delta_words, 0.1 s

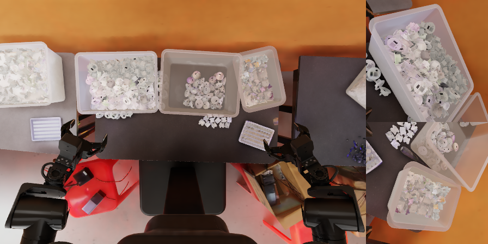R 343 774 -82, -26 77 59, 86 -10 50, 107. L -305 763 -64, 22 72 66, 88 14 -45, 107. Camera 950, 1 100 -7, 100 -1 0

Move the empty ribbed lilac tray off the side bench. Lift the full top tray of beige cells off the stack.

R left 1 down 14 near 16 tipnear 5 ccw 6 tipright 5 L left 42 down 15 near 9 tipnear 4 cw 7 tipleft 5
